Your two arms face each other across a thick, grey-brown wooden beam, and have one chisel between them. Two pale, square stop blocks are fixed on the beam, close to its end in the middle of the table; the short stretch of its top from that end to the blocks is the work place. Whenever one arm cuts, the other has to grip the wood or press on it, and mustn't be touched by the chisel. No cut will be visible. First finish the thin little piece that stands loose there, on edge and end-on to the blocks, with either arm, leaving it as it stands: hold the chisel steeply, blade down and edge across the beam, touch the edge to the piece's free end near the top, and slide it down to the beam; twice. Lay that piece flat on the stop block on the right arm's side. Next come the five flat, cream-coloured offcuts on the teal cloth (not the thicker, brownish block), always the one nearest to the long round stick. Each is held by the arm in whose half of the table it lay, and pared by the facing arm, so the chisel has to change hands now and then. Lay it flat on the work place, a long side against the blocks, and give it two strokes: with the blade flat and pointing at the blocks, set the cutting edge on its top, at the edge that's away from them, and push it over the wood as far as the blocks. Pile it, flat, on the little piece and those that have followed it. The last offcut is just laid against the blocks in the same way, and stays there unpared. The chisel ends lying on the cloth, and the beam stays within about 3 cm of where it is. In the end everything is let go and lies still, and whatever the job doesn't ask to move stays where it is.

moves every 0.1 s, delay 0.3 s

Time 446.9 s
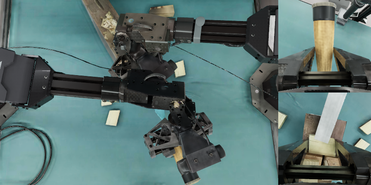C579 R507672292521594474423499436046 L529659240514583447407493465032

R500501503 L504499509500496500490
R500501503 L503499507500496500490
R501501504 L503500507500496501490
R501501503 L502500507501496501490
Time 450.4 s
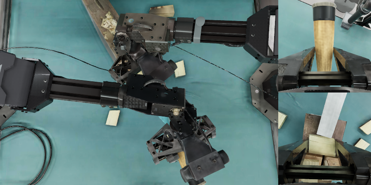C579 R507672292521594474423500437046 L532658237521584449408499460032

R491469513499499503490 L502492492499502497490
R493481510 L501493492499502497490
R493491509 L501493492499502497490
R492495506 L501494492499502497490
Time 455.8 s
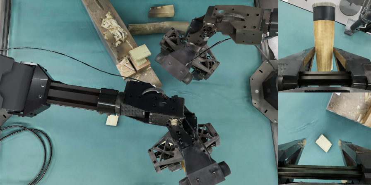C579 R531669298482596479424500565061 L534655233526583450408505461032

R503512504498521504500
R503514506498521504500
R502516506498521503500
R501515505498518503500
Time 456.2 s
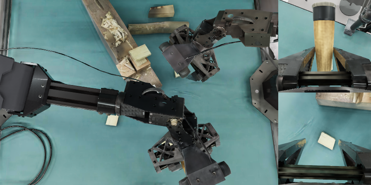C579 R534674301474595484445499583061 L534655233526583450408505461032

R500513502498513502500
R500512500498509501500
R499512496498505500500
R498512494499503500500
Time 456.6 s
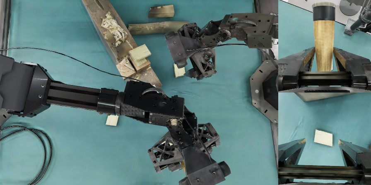C579 R535679306467594490467498594061 L534655233526583450408505461032

R498511494
R498510494498502500500
R498510493
R499510494498502500500
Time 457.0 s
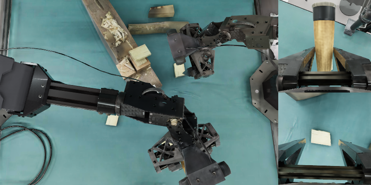C579 R536683308466594492474498597061 L534655233526583450408505461032

R498508493
R498505493
R498503492
R498502492
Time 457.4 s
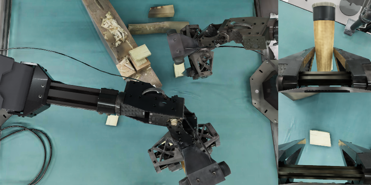C579 R536686308465593493477499597061 L534655233526583450408505461032

R498502492
R498502492
R498501493
R498501494
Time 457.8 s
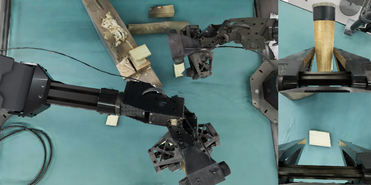C579 R536686308465593493478499598061 L534655233526583450408505461032

R499501496
R499500498
hold
hold
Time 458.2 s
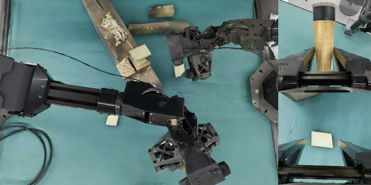C579 R535687307465593492477500597061 L534655233526583450408505461032

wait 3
R500508500
R500515500501499500500
R501516500
R501515500
R501513500
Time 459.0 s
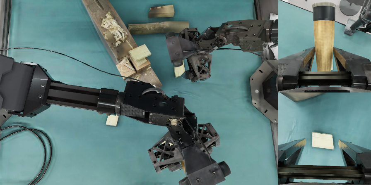C579 R535688306465593492477500597061 L534655233526583450408505461032

R500512500
R501508499
R501507499
R501507500
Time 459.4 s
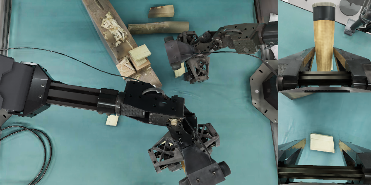C579 R535693306465593492476499597061 L534655233526583450408505461032

R501507500
R502507499
R502508499
R501506499
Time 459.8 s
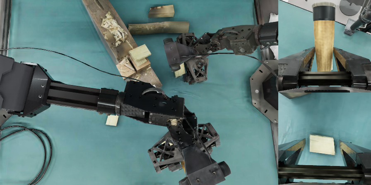C579 R535696306465593492476499597061 L534655233526583450408505461032

R501503500
hold
hold
hold
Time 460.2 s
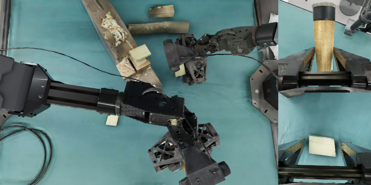C579 R535698306465593492476499597061 L534655233526583450408505461032

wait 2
R501500500500500500460
R501501500500500500460
R501501500500500500460
R501500500500500500460
R501501500500500500460
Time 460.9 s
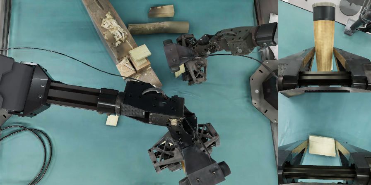C579 R535698306465593492476499597047 L534655233526583450408505461032

R501500500500500500460
R501500500
R500500500
hold
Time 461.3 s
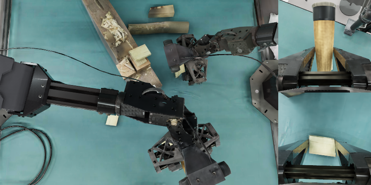C579 R535698306465593492476499597046 L534655233526583450408505461032

hold
R500488500
R500476500
R490465494500492500490
R478458490501484502490
R473457487501479502490
R474458486501478502490
R478460488501478503490
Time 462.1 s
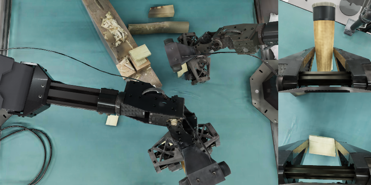C579 R535692305468594489471501596046 L534655233526583450408505461032

R481462489501477503490
R483464490501477503490
R485465491500478503490
R486469492500478503490
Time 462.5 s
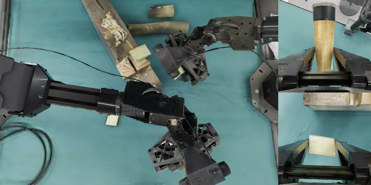C579 R529681300473594481446501584046 L534655233526583450408505461032

R487471493499478504490
R488476494498478503490
R489478495498478504490
R489481497498479504490
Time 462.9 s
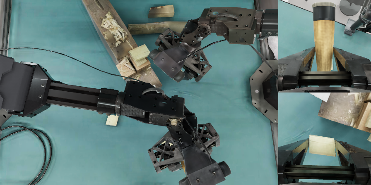C579 R526672297477594475427500569046 L534655233526583450408505461032

R489482499498480504490
R489483500497480504490
R489484501497480504490
R488486502497480505490
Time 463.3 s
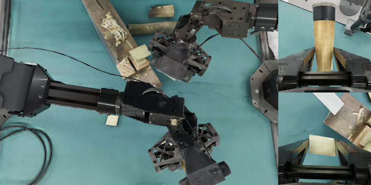C579 R524666294484593467409499542046 L534655233526583450408505461032

R488487502497480505490
R488489502498479504490
R488489502498479504490
R487491501498479504490
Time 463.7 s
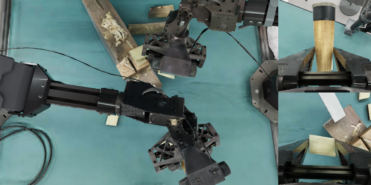C579 R522663294491591461401497516046 L534655233526583450408505461032

R487491500499479504490
R487492498500479503490
R486493496501478502490
R486494493501478501490
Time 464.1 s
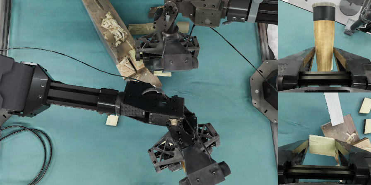C579 R519662294499590457401494489046 L534655233526583450408505461032

R486494493502478500490
R485495492504478499490
R485496492505479499490
R489495493504485500490
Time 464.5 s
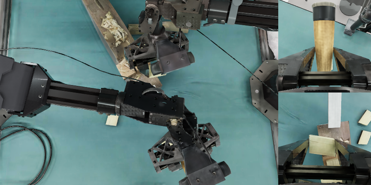C579 R515662293510590459407494464046 L534655233526583450408505461032

R492497496503492501490
R494498500502496501490
R495500501501497501490
R494500501501497501490
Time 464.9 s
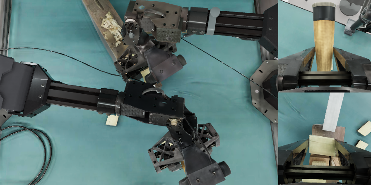C579 R511663291521592466416498445046 L534655233526583450408505461032

R494500500502497502490
R494500500502497502490
R495498499501497502490
R496494499
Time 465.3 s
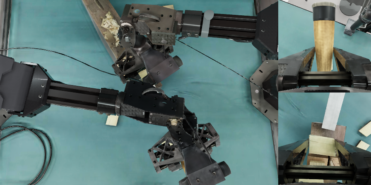C579 R510666291523592468419500442046 L534655233526583450408505461032

R496492499
R496492499
R497492499
R497492499
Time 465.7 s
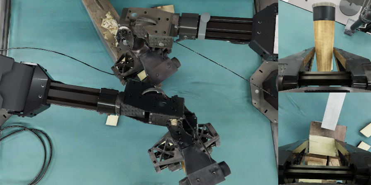C579 R510667291524592469420501440046 L534655233526583450408505461032

R497493499
R498495499
R500497500
R500497500
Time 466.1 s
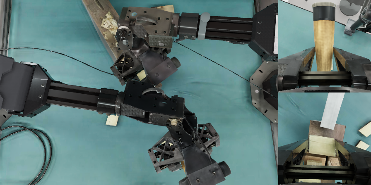C579 R509666291523592470420500440046 L534655233526583450408505461032

R500497500
R500497500
R500498500
R500498500
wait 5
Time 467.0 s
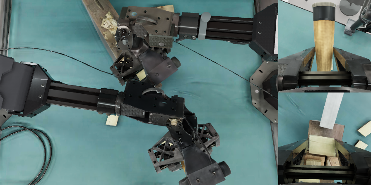C579 R509666291523593470420500440046 L534655233526583450408505461032

R499507499
R499515500
R500519499
R502521499
R502517499
R503515500
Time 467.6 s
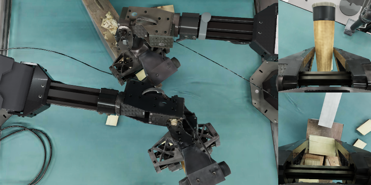C579 R508666291521593470420498440046 L534655233526583450408505461032

R502514502
R501514503
R499512507 L498500507500499503490
R498511509 L497498513500498504490
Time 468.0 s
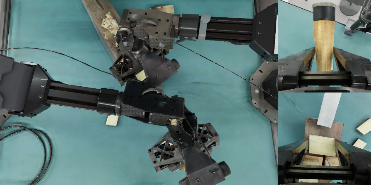C579 R508669291519593470420497439046 L534655233526583450408505461032

R498509509 L499497514500498503490
R499509509 L500500516500498503490
R500509508 L500501516500498503490
R499509508 L499503513499499503490
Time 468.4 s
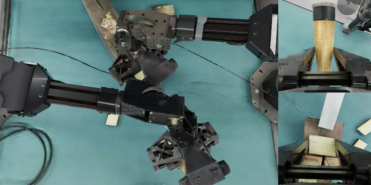C579 R507670292521593470421498439046 L533655234523583450408502460032

R499509507 L500503510
R500509507 L498504505499500502490
R501509506 L496506503500502502490
R501509505 L493508501500504503490
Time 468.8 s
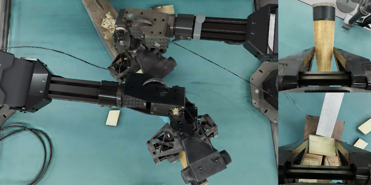C579 R507670292521593470421498438046 L532655238521584450409499459032

R502508505 L492508501500504503490
R501507505 L494507502499502503490
R502507505 L497506502
R501507505 L499504503
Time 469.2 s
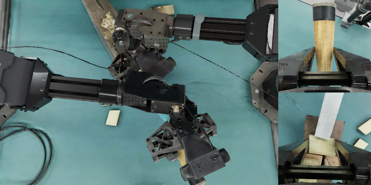C579 R507670292522593470421498438046 L531656239519584449408498461032

R502507505 L499503504
R501506505 L500503504
R502505505 L500504504
R502505504 L500502503
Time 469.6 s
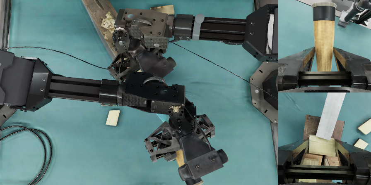C579 R507670292522593470421498438046 L530656238517584449407496463032

R502504504 L500502502
R501502504
R501502504
R501502504
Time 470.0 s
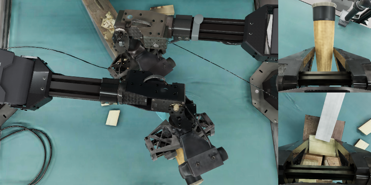C579 R507671292522593470421499438046 L530657239517584448407495462032

R501502504
R501502504 L499503499
R501502504 L498505499500501501490
R501502504 L497505498499502501490
R501502504 L496504498
R501502504 L496505498499502502490
R501502504 L497504499
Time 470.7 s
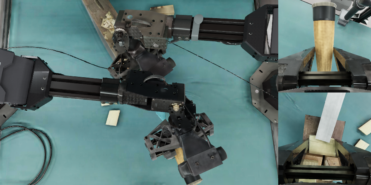C579 R507671292522593470421499438046 L530658239516584448407495463032

R501502504 L498501499
R501502504
R501502504
R501502504
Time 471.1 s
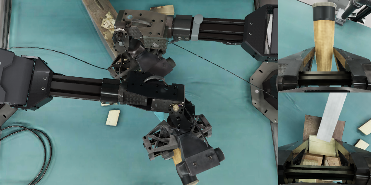C579 R507671292522593470421499438046 L529659238513584447407493465032

R501502504
R501502504
R501501504
R501502504
R501502504 L501500503
R501502504 L503500505499498500490
R501502504 L504500507499497500490
R501501504 L505501510500496500490
R501502504 L506501510500495500490
R501502504 L506500510500495500490
R501501504 L505501509500496500490
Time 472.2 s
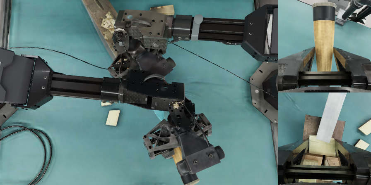C579 R507671292522593470421499438046 L529659239514583446407493464032

R501502504 L504501509500496500490
R501502504 L505501509500496500490
R501502504 L505499510500495500490
R501502504 L505499510500495500490
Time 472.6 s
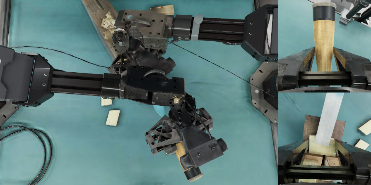C579 R507671292522593470421499438046 L531659242517583447409493460032

R501502504 L505500510500495500490
R501502504 L504500510500496500490
R501502504 L504500510501496501490
R501502504 L504499509501496500490
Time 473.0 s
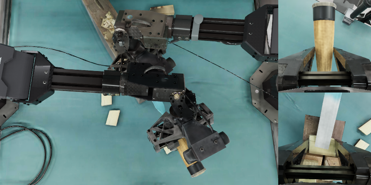C579 R507671292522593470421499438046 L532660244519583447411492456032

R501501504 L504499509501497500490
R501501504 L505499509501496500490
R501502504 L505499510501496500490
R501502504 L505499510501497499490
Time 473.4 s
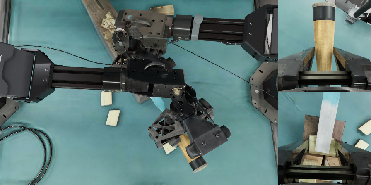C579 R507671292522593469421499438046 L533660247520583448412491453032

R501502504 L505499507
R501502504 L504499505
R501502504 L503499504
R501502504 L503499504
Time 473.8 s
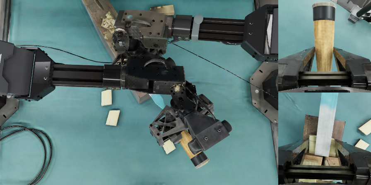C579 R507671292522593469421499438046 L533660249521583449414491450032

R501502504 L503499504
R501502504 L503499504
R501501504 L503499504
R501502504 L502500503
R501502504 L501501502
R501502504 L501502502
R501502504 L501502502
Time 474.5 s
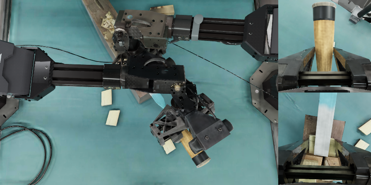C579 R507671292522593469421499438046 L534660249522583449414492449032

R501502504 L500502502
R501502504 L500503502
R501502504 L500502501
R501501504 L500502501
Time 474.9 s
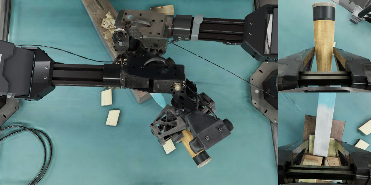C579 R507671292522593469421499438046 L534659250523583449415492449032

R501502504 L500502501
R501501504 L499502501
R501502504
R501502504
R501502504 L497498495500502500490
R501502504 L495494489499504500490
R501501504 L492494483499507500490
R501502504 L491492477499509499490
R500502504 L493493478499508499490
R501502504 L493493475499507499490
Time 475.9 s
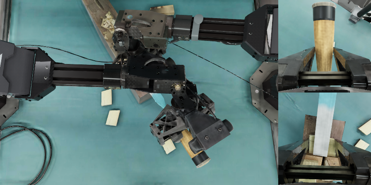C579 R507671292522593469421499438046 L534659249521583449414491450032

R501501504 L492495474498507499490
R501501504 L493496474498507499490
R501502504 L493497476498506500490
R501502504 L493500477499506500490
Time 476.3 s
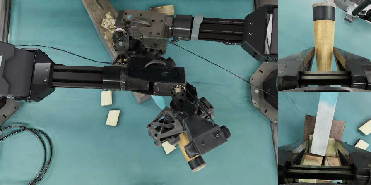C579 R507671292522593469421499438046 L532659247518583448410492456032

R501502504 L494499480499505500490
R501502504 L495500482498503500490
R501501504 L496502483
R501501504 L496504485
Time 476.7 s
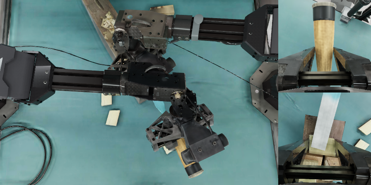C579 R507671292522593469421499438046 L531659244516583447408492461032

R501502504 L496504485
R501502504 L495502485
R501502504 L495501485
R501502504 L495499486
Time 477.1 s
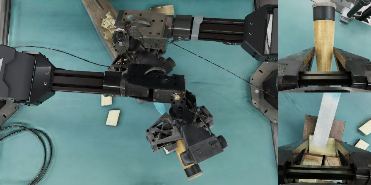C579 R507671292522593469421499438046 L531660243516583446408492461032

R501502504 L495498486
R501501504 L495498486
R501501504 L496497488
R501502504 L498497491
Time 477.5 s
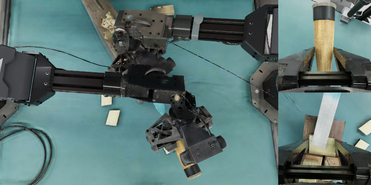C579 R507671292522593469421499438046 L531661243516583446408492461032

R501502504 L499497495
R501502504 L500497499
R501501504 L501497502
R500502504 L501498503
